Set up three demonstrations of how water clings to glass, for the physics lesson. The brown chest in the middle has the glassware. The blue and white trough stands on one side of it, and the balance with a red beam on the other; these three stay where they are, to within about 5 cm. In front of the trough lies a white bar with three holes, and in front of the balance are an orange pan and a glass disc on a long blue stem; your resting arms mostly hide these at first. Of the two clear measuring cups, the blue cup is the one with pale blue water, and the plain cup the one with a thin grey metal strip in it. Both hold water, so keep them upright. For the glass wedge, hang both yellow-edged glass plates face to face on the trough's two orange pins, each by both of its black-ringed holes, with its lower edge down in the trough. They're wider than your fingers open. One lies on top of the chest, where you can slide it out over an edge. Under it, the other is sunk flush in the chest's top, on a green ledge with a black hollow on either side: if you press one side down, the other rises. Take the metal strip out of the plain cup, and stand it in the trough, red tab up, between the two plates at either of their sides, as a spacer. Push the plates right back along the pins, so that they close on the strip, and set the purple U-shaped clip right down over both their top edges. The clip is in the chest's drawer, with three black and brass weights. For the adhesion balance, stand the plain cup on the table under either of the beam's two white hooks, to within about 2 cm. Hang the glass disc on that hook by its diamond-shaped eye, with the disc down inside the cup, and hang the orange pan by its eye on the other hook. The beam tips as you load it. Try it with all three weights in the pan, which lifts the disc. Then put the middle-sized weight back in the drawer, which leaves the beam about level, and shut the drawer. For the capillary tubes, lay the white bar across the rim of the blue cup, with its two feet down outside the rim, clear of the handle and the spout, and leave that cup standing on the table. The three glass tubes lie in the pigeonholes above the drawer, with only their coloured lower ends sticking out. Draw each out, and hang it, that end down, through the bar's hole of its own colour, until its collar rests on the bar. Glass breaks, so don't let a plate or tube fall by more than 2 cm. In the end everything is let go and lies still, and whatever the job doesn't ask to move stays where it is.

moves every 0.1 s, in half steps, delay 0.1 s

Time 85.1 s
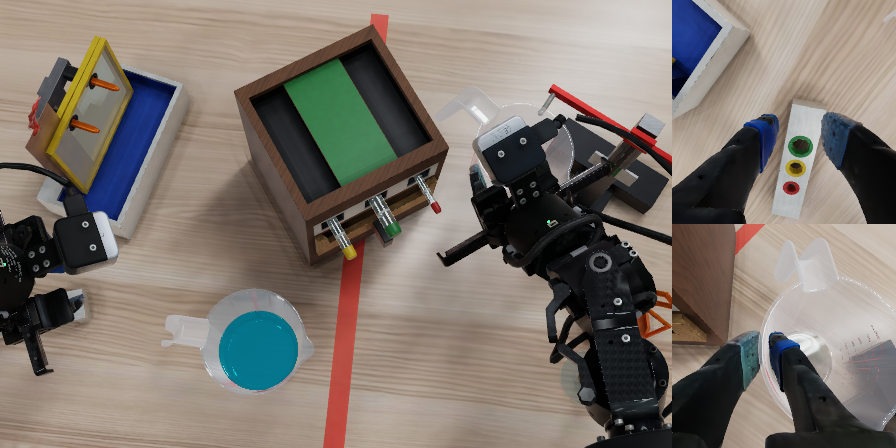C574 R535687315469564571586487549004e553640226 L440695287520597513531507405028e410618238

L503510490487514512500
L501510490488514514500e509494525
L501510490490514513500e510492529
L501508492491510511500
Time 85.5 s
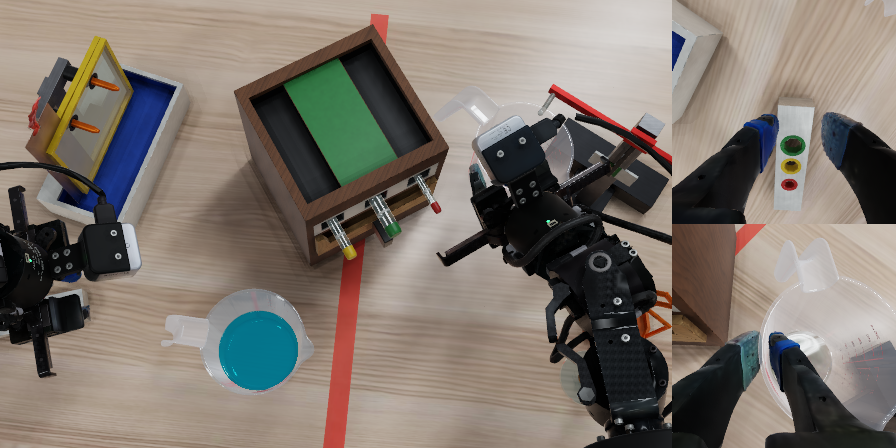C574 R535687315469564571586487549004e553640226 L440696285513599505522502402028e412619241

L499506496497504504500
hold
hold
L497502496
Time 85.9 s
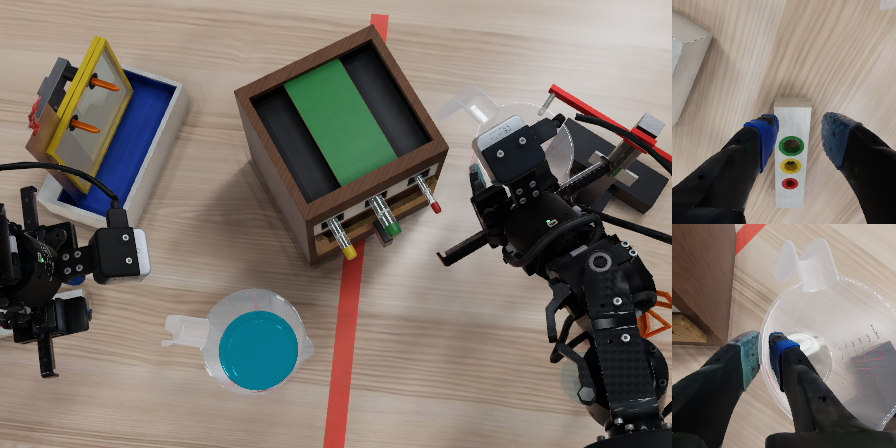C574 R535687315469564571586487549004e553640226 L441697285511599503520501402028e413619243

L497502496
hold
R500506498
R502512498
R502516498
R500514498
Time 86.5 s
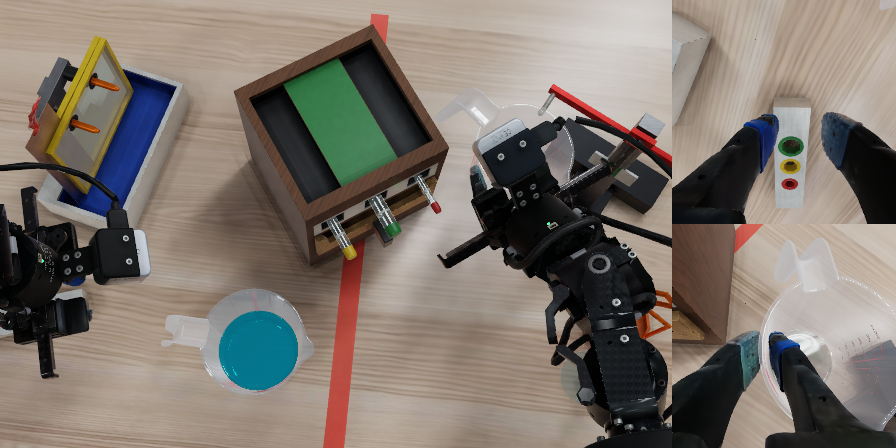C574 R535689315470564571586487549004e553640227 L441697285511599503520501402028e413619243

R498514498
R500514498
R500510498
R499510496
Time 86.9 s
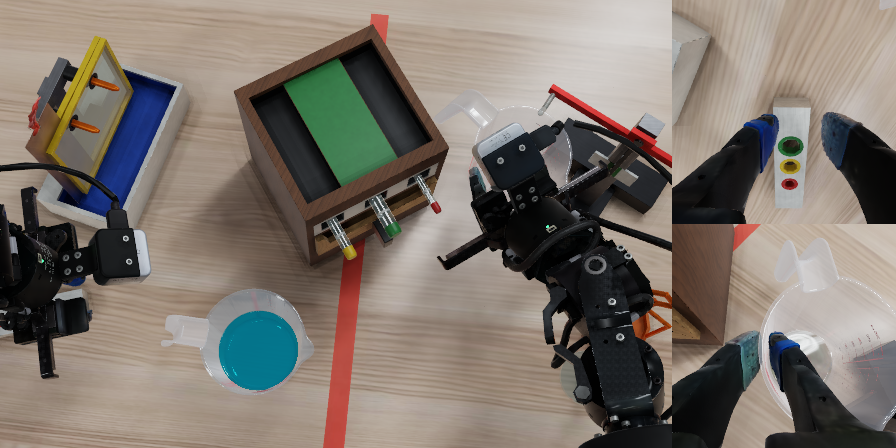C574 R535690316469562572586487549004e553639227 L441697285511599503520501402028e413619243

R499510494
R499510494
R499508494
R499508496
R499506496
R499506496
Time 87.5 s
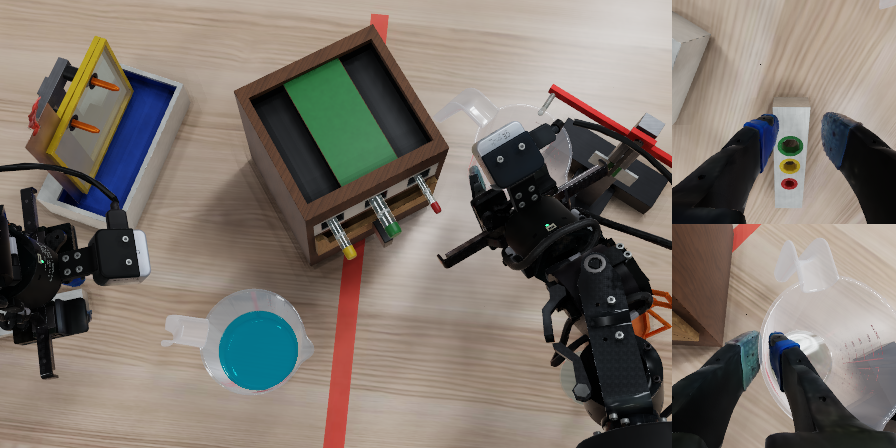C574 R535690316469562572586487549004e552639228 L441697285511599503520501402028e413619243

R501506496
R501504496
R501504496
R501504496
R501504496
R502504498
R502504498
R502504498
R502504498
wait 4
R500502498500500500517
R500502498500500498517
R498496502502500500513
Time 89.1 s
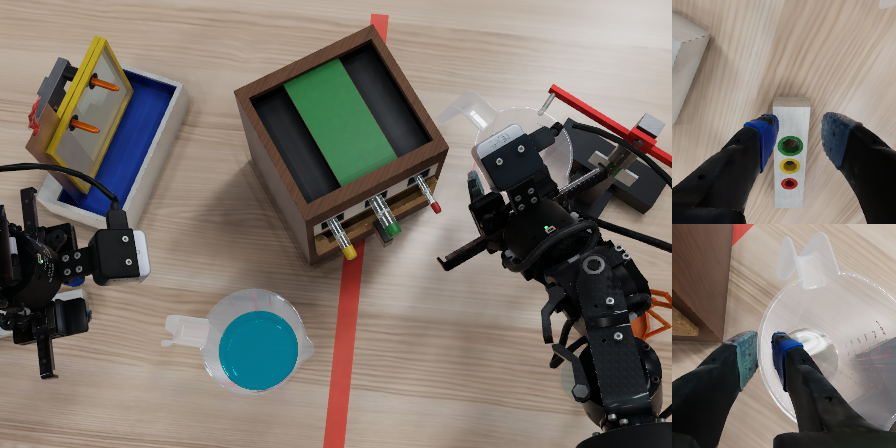C574 R535693313470566569586488549018e552640227 L441697285511599503520501402028e413619243

R496480515508500501500
R498482512506500501500
R499488508
R499490506
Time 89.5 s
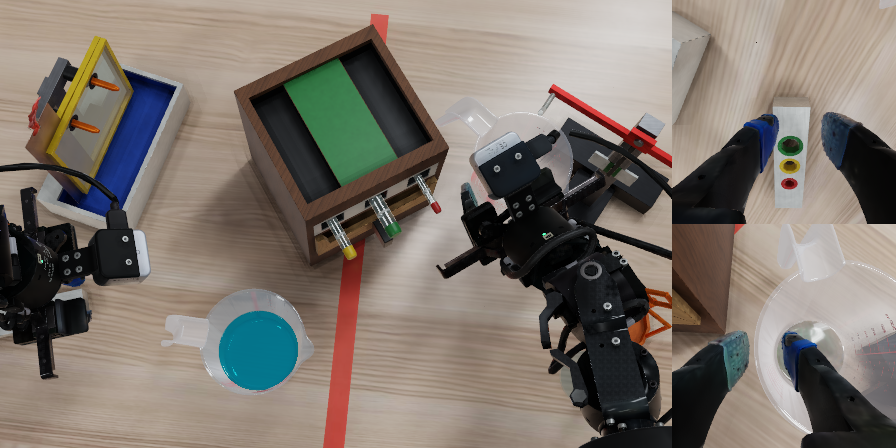C574 R535692314470565570586487549020e552640227 L441697285511599503520501402028e413619243

R499492506
R499496504
hold
hold
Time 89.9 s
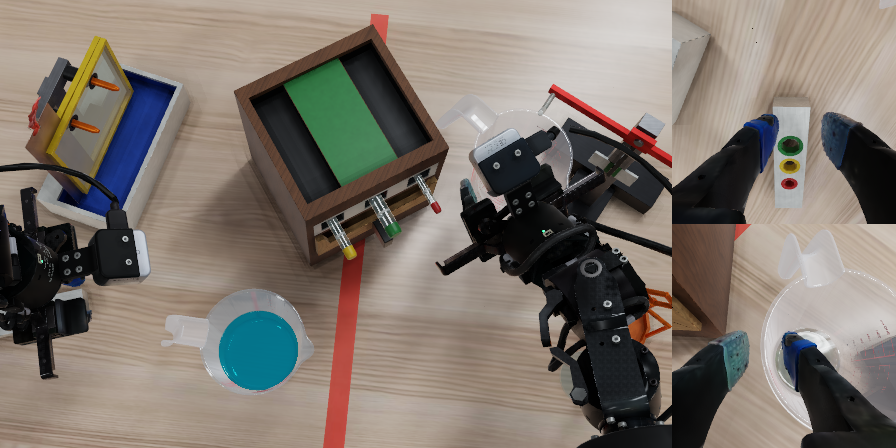C574 R535692314470564570586487549020e552640227 L441697285511599503520501402028e413618242

hold
R503478494 L471500496503488494527
R506456485 L442500492504474485527
R508444467 L420500491504470487515
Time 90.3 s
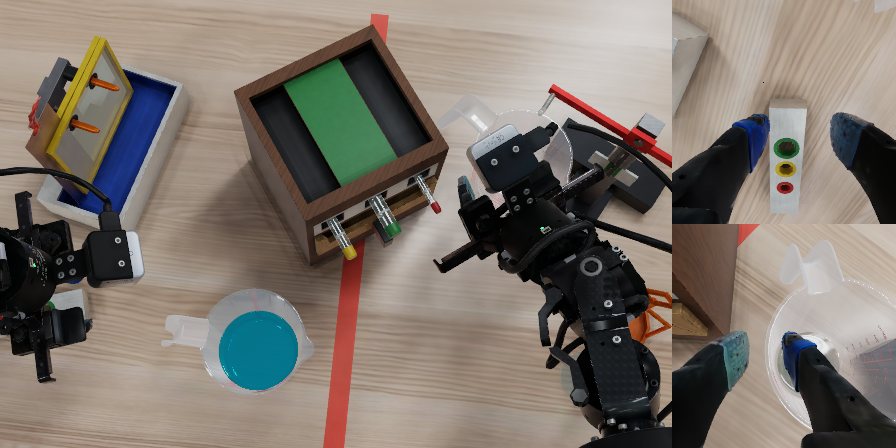C574 R534687314469564571586487549020e553640224 L436697283517598505527500404052e411617240

R509452448500502500500 L427500494506470485500
R503468459 L453500496505480489500
R502472455 L473502497502490498500
R504468443500504500500 L498500502
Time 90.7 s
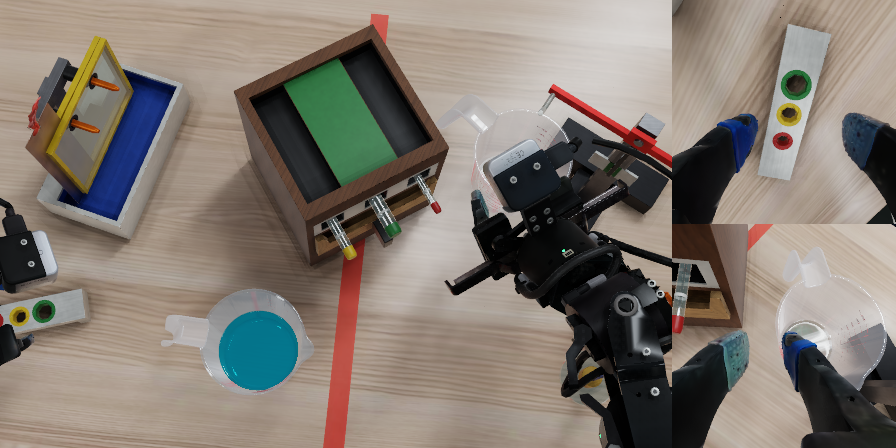C574 R535679306470563571587487548020e558640215 L425697282522597510540500408054e407613236

R507474445 L503500504
R502476443498504500500 L503498504
R506474437 L504498503e501494508
R504480441498502500500 L504498503e501494508
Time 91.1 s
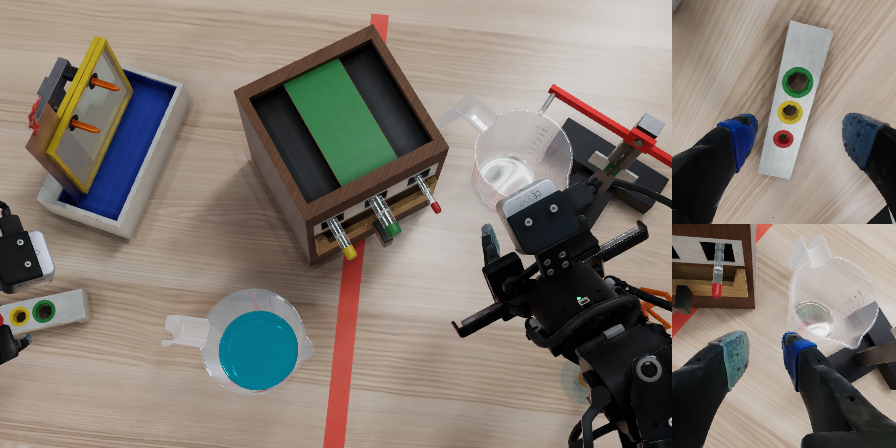C574 R536673294472564572588488545020e561639204 L426698282523597510541500409054e407613236

R508486440500504502500
R511488432500506502500 L499498504
R510494438
R510496440500504502500
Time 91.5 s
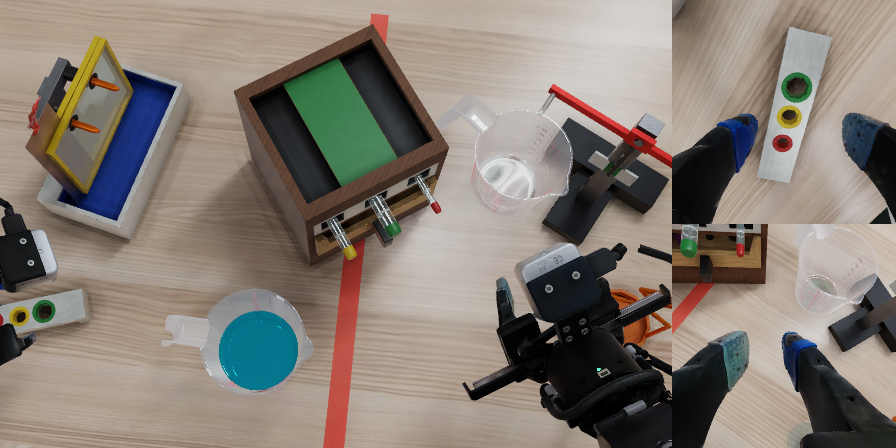C574 R538671282474564572590488543020e563634191 L426697282523597510540500409054e407612237

R515500433503506504500
R514506436501506504500
R518512439501506504500
R526516438503506504500
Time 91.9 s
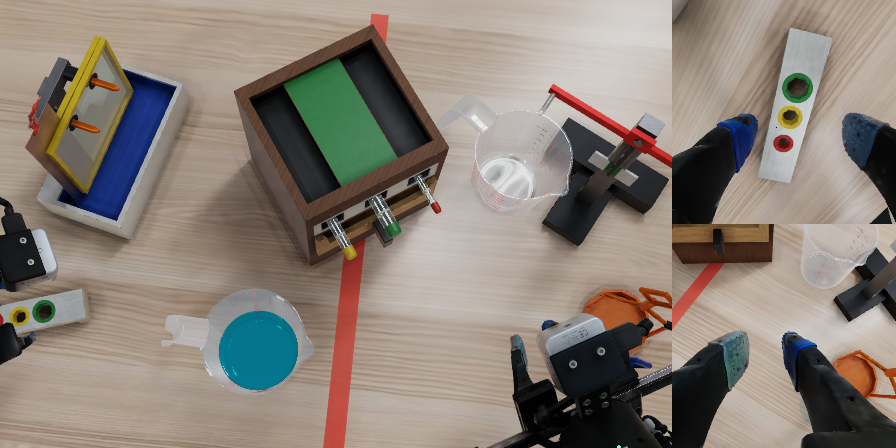C574 R542671270475559576592491537020e563626179 L426697282523597510540500408054e407612237

R525520442500504502500
R534524449501504504500
R546532449503506508500
R545534456501506504500
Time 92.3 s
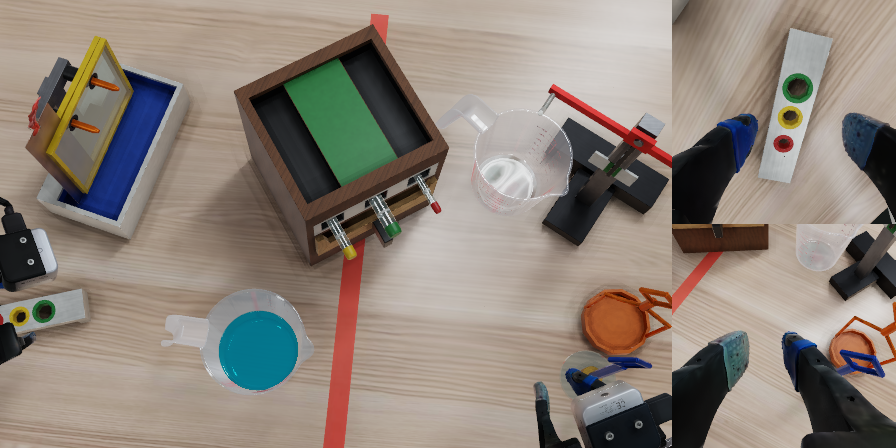C574 R548674261475555580594493534020e562621173 L426697282523597510540500408054e407612237

R550534465501506504500
R557532472503504508500
R557534474501506506500
R552532485501504504500
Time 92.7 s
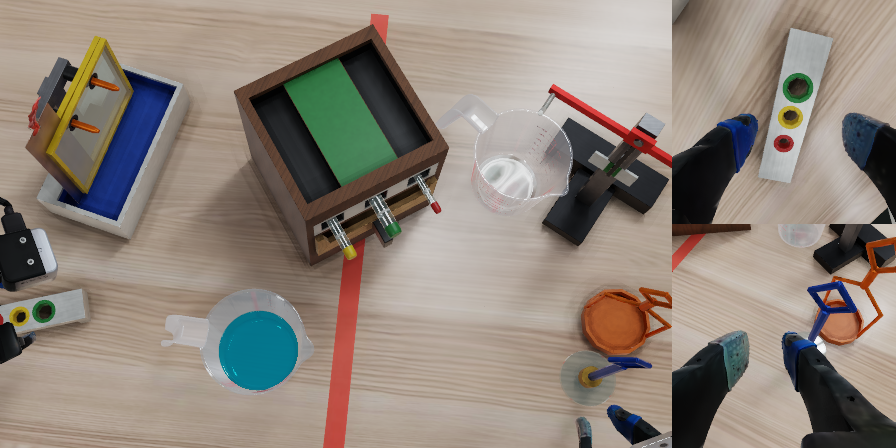C574 R557680256475552581595496531020e563620172 L426697282523597510540500408054e407612237

R546526496503502504500
R542524498500502502500
R532522496499502504500
R518514496
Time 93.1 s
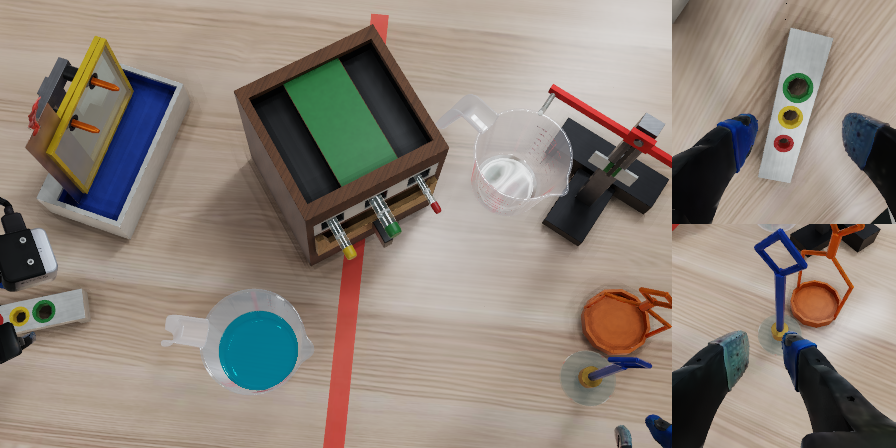C574 R565684256476550583596498529020e564622175 L426697282523597510540500409054e407612237

R505512505
R495512511
R496512513e512504517
R495512509e512502515
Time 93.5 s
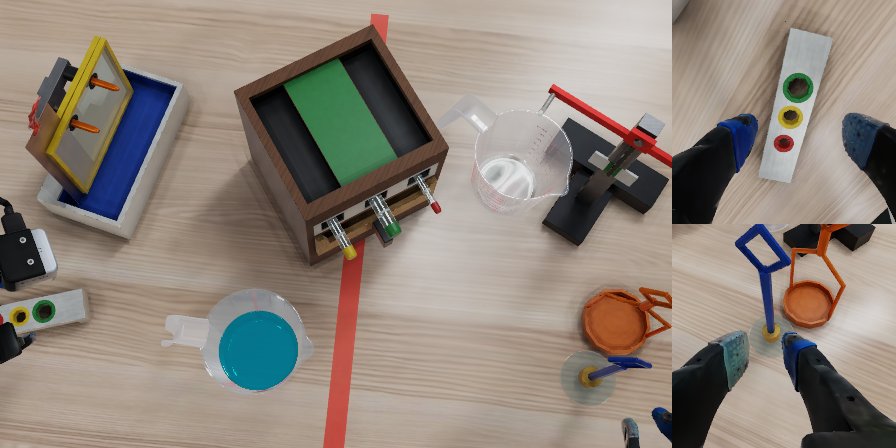C574 R565685258475550583596499529020e565623177 L426697282523597510540500409054e407612237

R497510510
R500510512
R499512510
R499510504
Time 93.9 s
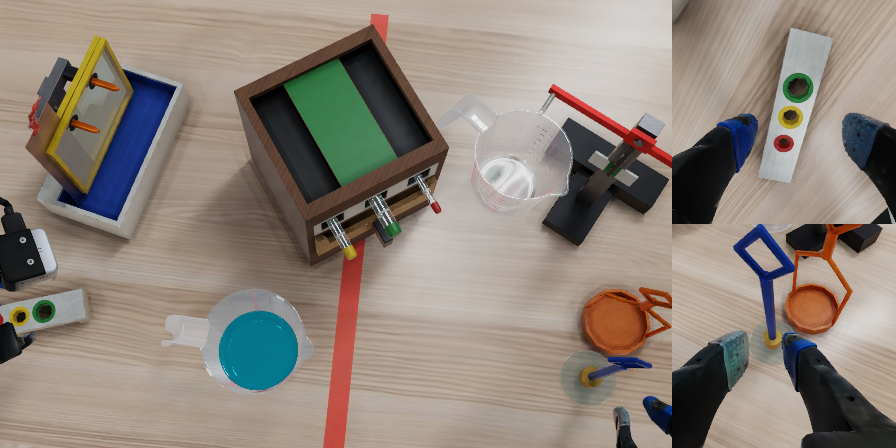C574 R565686261475550583595498530020e566624179 L426697282523597510540500409054e407612237

R500506500
R499506496
R499506496
R499506496
R499504496
R500504498
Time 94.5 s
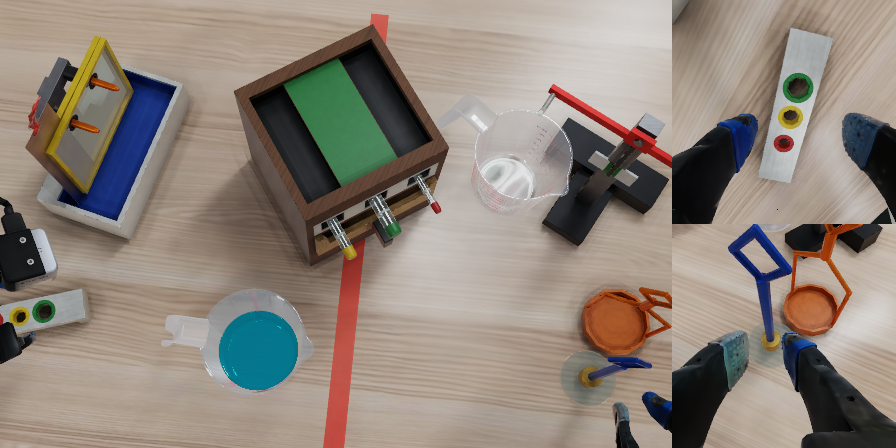C574 R565687261475550583595499530020e566625180 L426697282523597510540500409054e407612237

hold
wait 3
R495500509502500500506 L500514502
R494502517502500500506 L501524504
R496500515 L504524499
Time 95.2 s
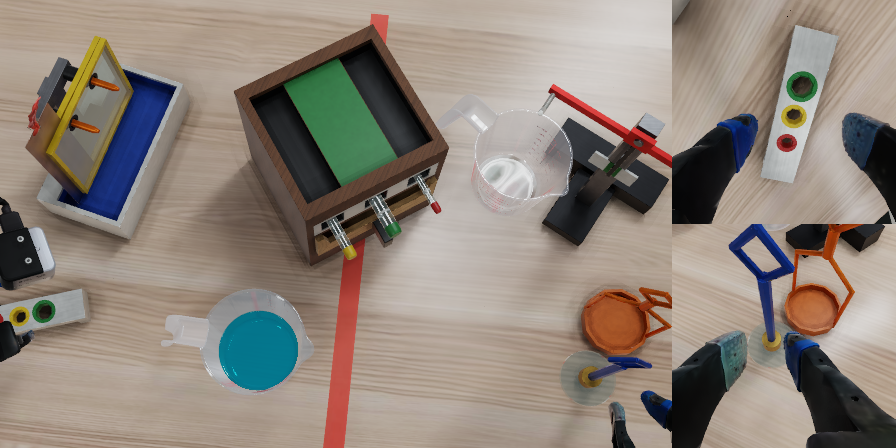C574 R564687262475550583595499530025e565625180 L426699283523597511541501409054e408613237

R498500514 L504520499
R496502515 L500520498
R494500517500498500500 L501520496
R497500508 L501514496
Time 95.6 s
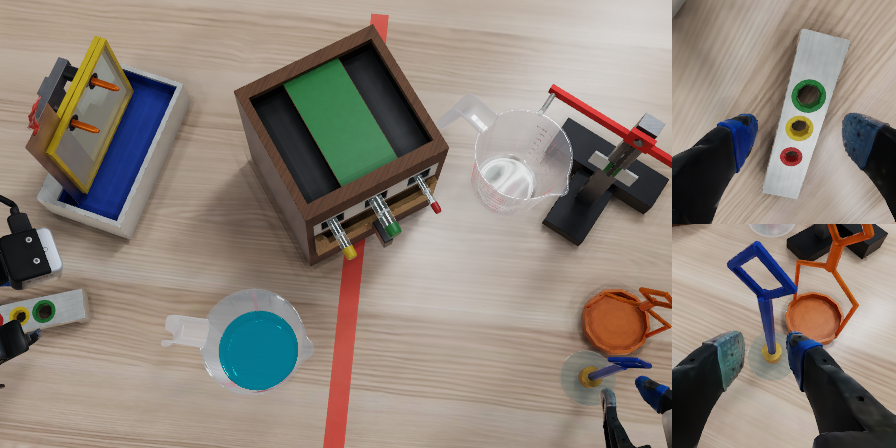C574 R563687265474550583595499530026e565627182 L426703284523597511541501409054e410616239

R499498510 L503512496
R498500512 L501514496
R496500517 L503518496
R497500510e510498511 L501516496
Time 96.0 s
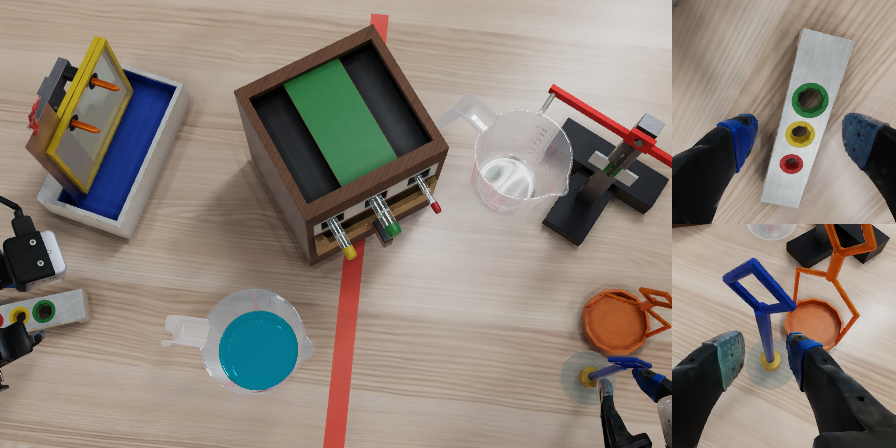C574 R562688267474550583595499531026e565628183 L426705284523597511541501409054e411617239

R499500504e511496507 L501510496
L501504496
R503498504 L501504496
R504498501 L503504496
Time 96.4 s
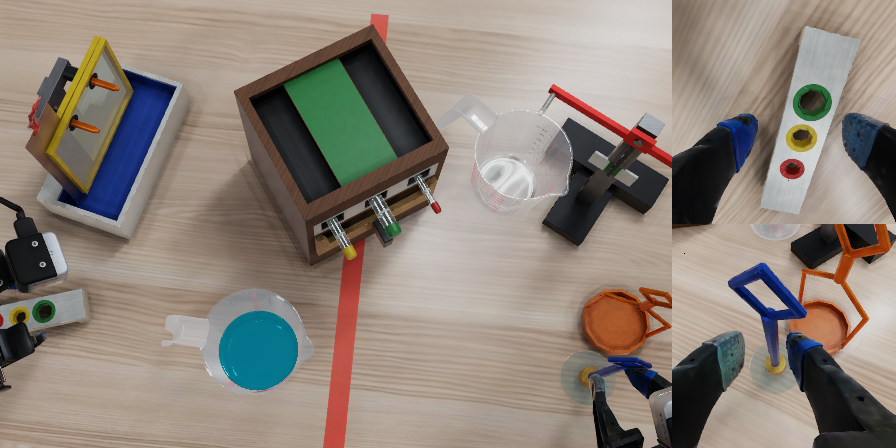C574 R561688267474551582595499531026e566628184 L426705284523597511541501409054e411618240

R504496501 L503502496
L501502496
hold
R500498500500500500475 L500500498498500502460
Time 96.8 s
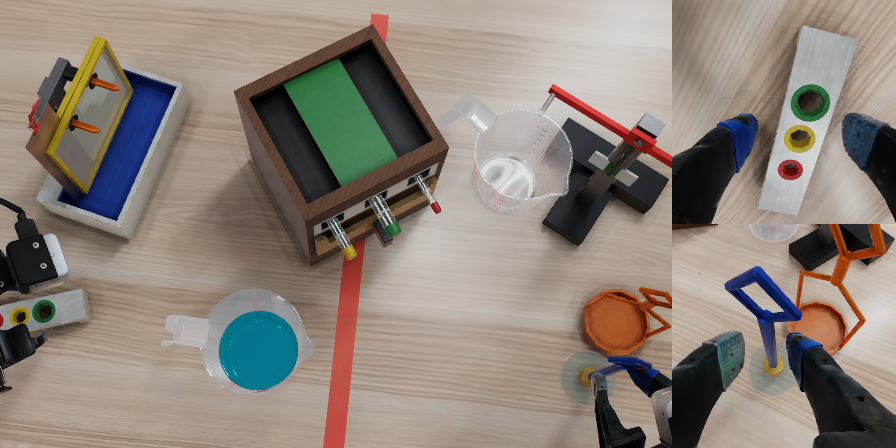C574 R562688268474550582595499531019e566628184 L426706283522597511541501409047e411618239

R500500500500500500475 L502500498498500502460
R500500500500500500487 L504500499500500500460
R500500500500500500493 L500500502500500500470
R498500500500500500493 L500500502500500500471
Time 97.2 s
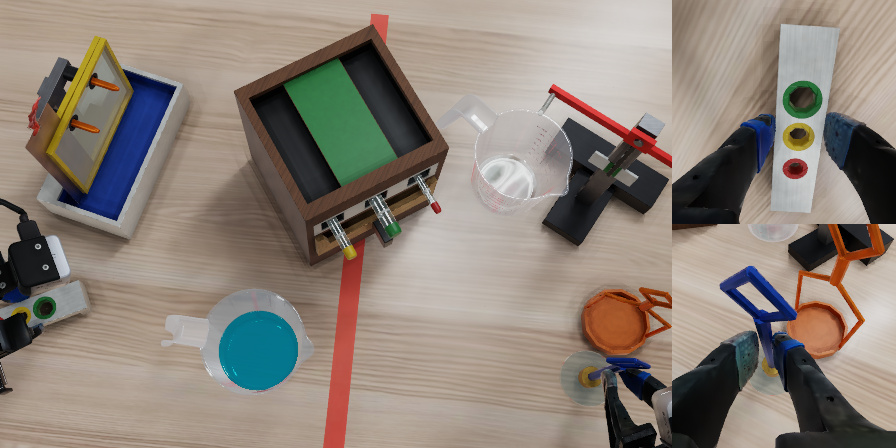C574 R562688268474550582595499531008e566627183 L426706283522597510541501409031e410617239

R500500500500500500493 L500500500500500500471
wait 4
R488470502 L506462499
R476440503502502500493 L512424500500496500490
R459426524506504501493 L541416503504488497490
R451434541508508503493 L567426505506482497490
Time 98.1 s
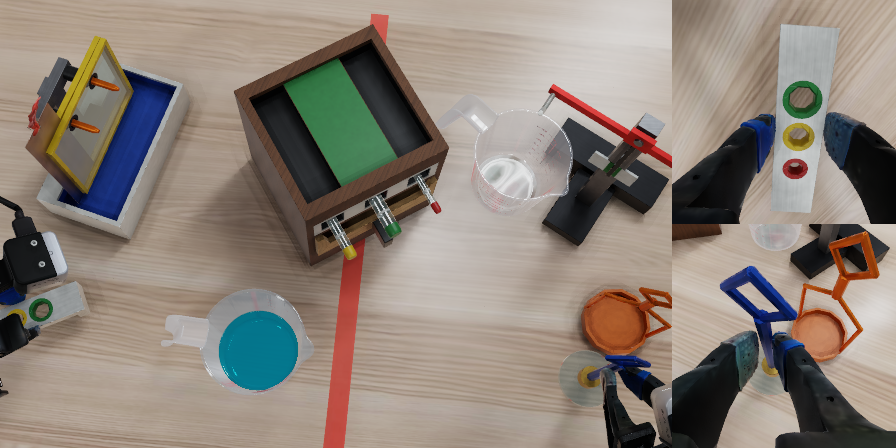C574 R559681268477551583596498528008e566626181 L428696282520597511546500411031e408613237

R454444549508512503493 L580444497501484496490
R460450552510514503493 L574454498501484496490
R466458545508510501493 L554464499502484500490
R470460544508510501493 L556464497502482500490
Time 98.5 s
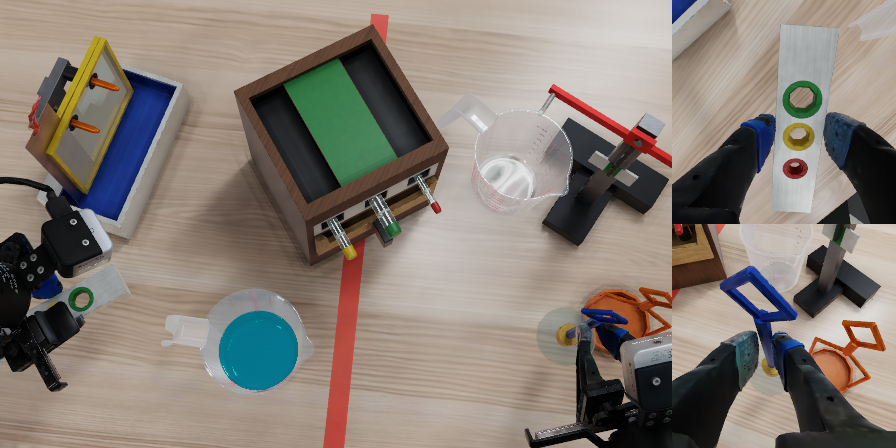C574 R552672277484548586598498519008e563629182 L443687281520597513557499418031e406610236

R475458552508512501493 L562462498502480500490
R476458550510512501493 L562464498503484496490
R479460551510512499493 L564468495503484496490
R479462555508514499493 L566470493502482500490
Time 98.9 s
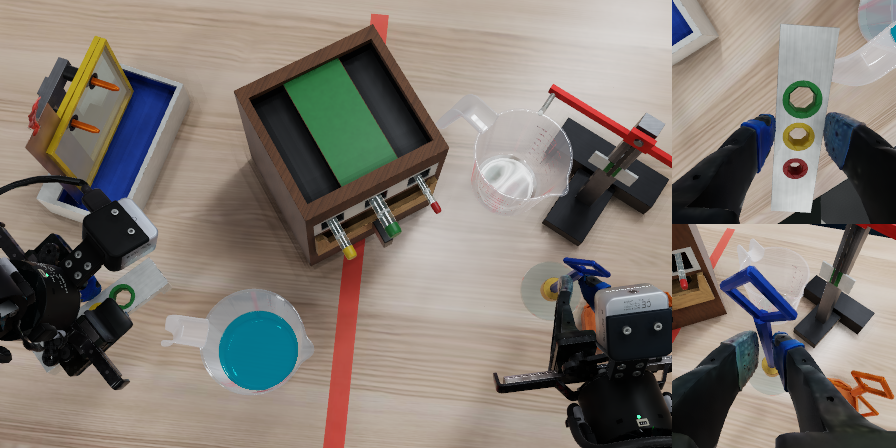C574 R548665287495545589600495508008e559635188 L455681279517597517570500429031e409613239

R481462553508514501493 L568472495502486498490
R481466555510512499493 L568480495502486498490
R482474559508514497493 L568484495502482500490
R481478557508512499493 L568488493502486498490
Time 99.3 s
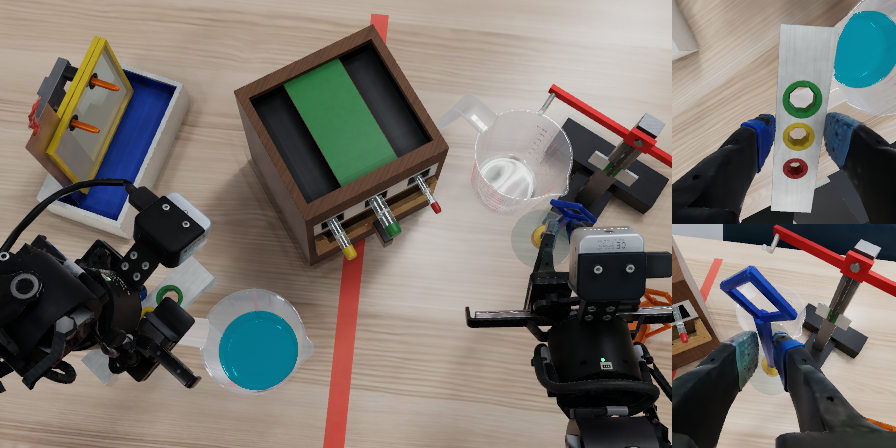C574 R545659297504540591600494499008e555640196 L467678278515597519578500437031e413619242

R483490557506512499493 L565496491502488498490e543542522
R484498561506512497493 L567504491502486500490e554546523
R483500557506510497493 L565508489500488498490
R489514550504508497493 L545524492498492500490
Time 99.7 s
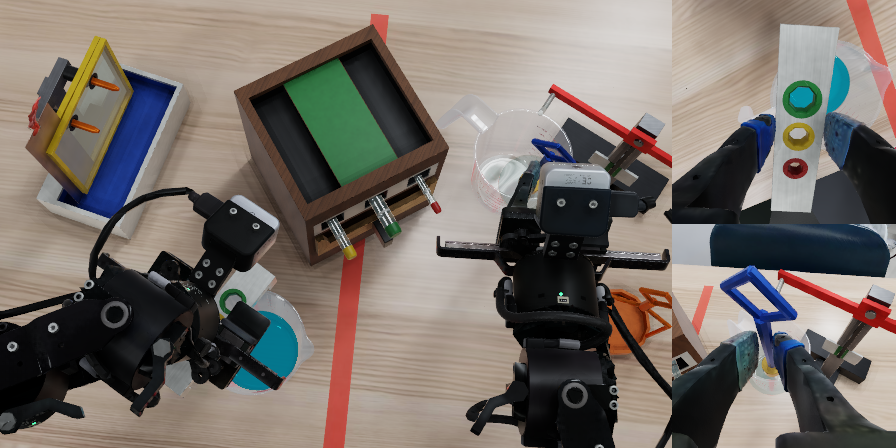C574 R542659308512537592599493490008e549644207 L481678276515597521583500444031e422626247

R494526545502508500493 L530538496500494502490
R496522529 L516528500
R500522516 L506512497
R504524512500500500493 Le504512487
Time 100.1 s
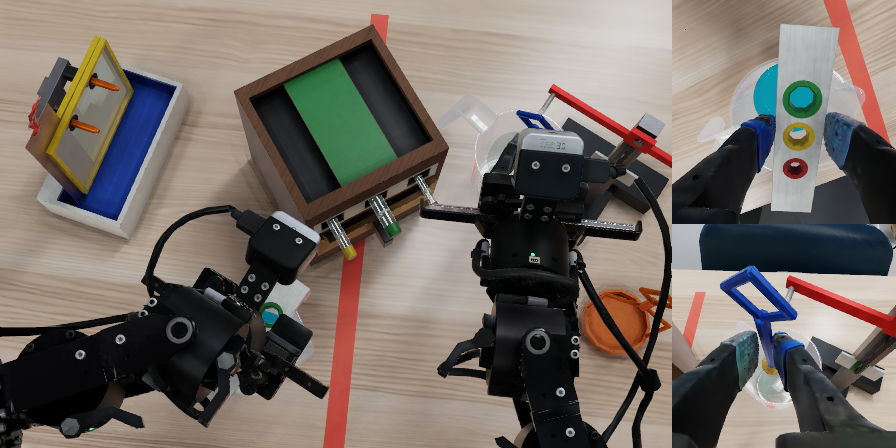C574 R542664314516536592599492486008e546645213 L485683275513597521584501446031e427630248

R504528512 Le504514487
R501514508
R499508508
R499510508
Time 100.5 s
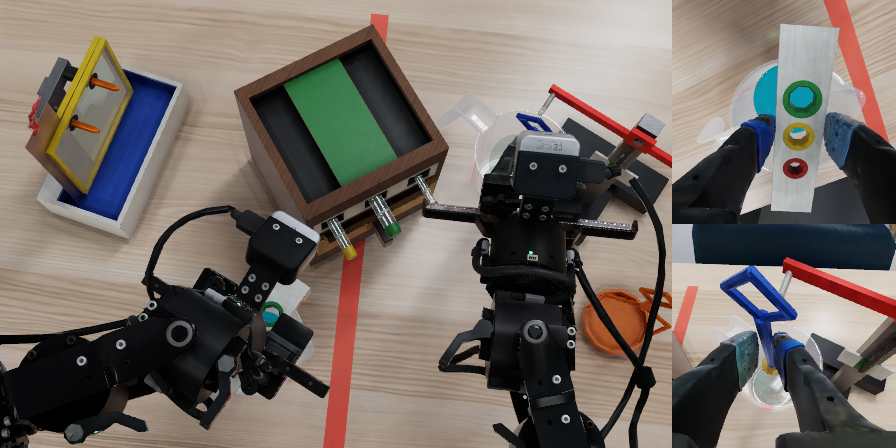C574 R543669315516538591599492486008e545645214 L485683275513597521584501446031e428631247

R501512508500500502493
R501512506
R501508508
R501508508
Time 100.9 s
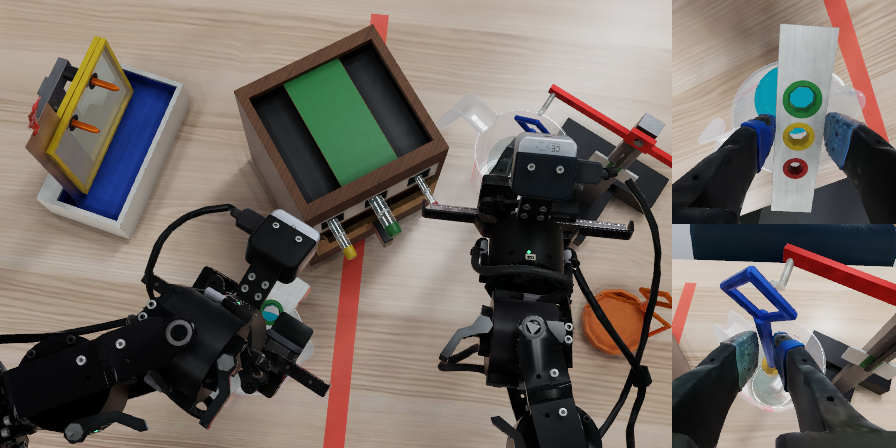C574 R543672316516539591599492486008e544645215 L485683276513597522584501446031e428632246

R501506508
R501500506 Le503508492
R499494504 Le503508492
R499492504
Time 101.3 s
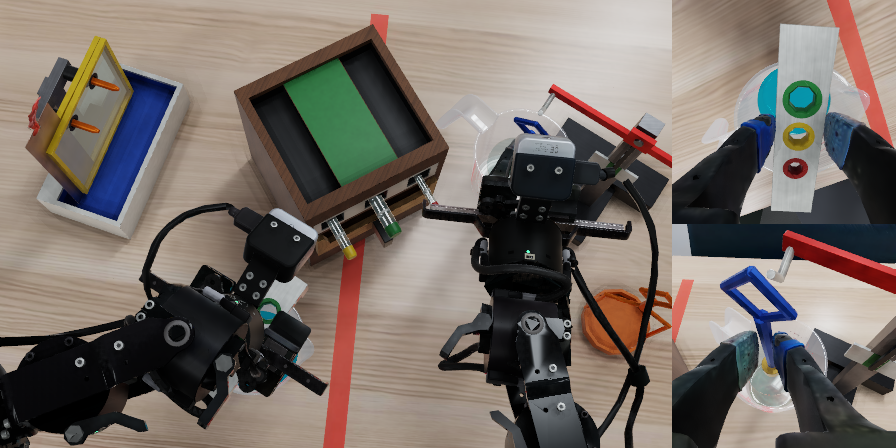C574 R543673316516539591599492486008e544645216 L485683276513597522584501446031e428632246

R499494504
R501496504
R499496504
R500496502
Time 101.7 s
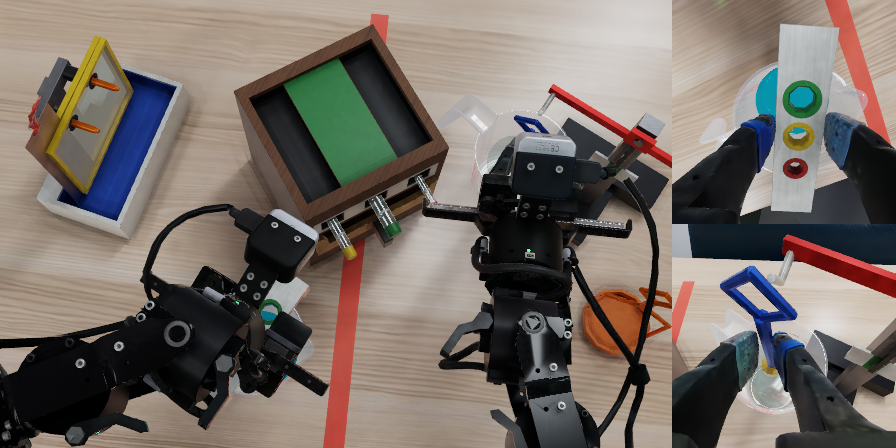C574 R543672316515538591599493486008e544645216 L485683276513597522584501446031e428632246

hold
hold
hold
R505508509493498505493 L498508500500494500490
R511516519485496508493 L496516499498488500490
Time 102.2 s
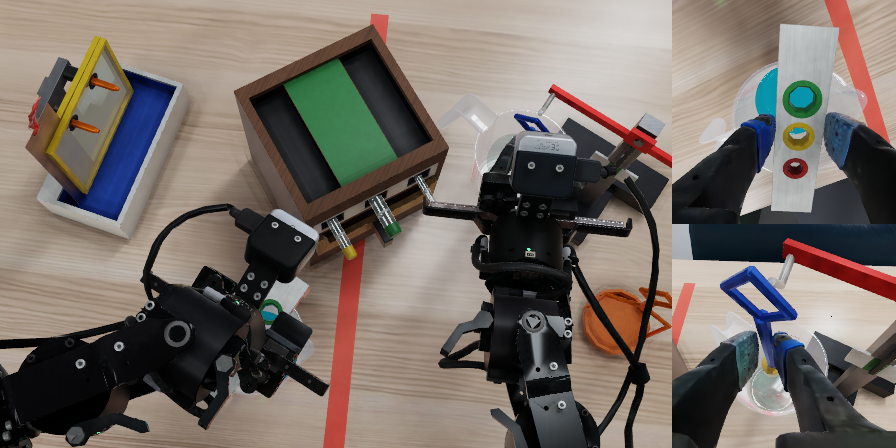C574 R543673317514540591599495488008e544645217 L485683276513597522585501447031e428633245

R515516520485498508493 L496520497498490500490
R514516514487500508493 L498520500
R511512507490502503493 L498512502
R508512503 L500504502e504512487
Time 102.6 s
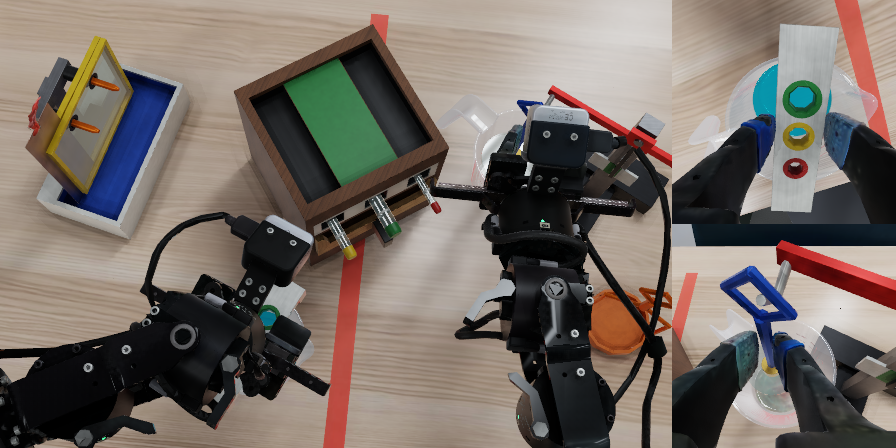C574 R545676320510548587599499489008e545644221 L484686276512597522587501451030e429634243

R504514501498500500493 Le506512485
R504518499
R504514499
R504514497
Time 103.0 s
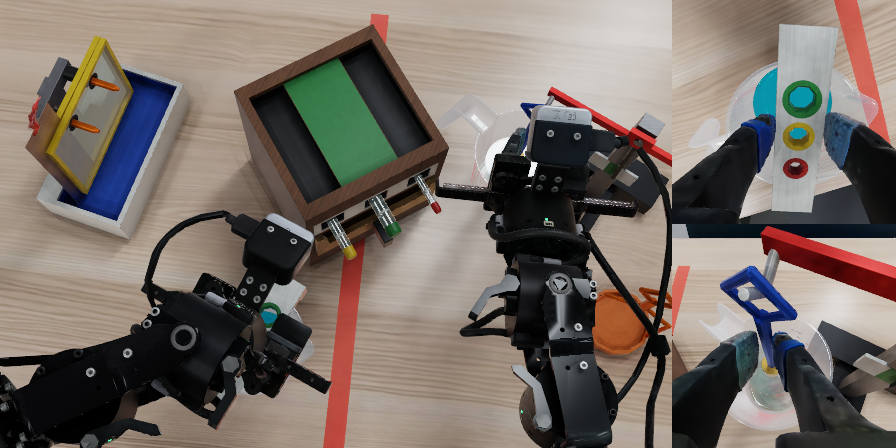C574 R546679320511549586599499489008e545644222 L484686276512597522587501451030e429635242

R504516497
R502512498
R502506498
hold
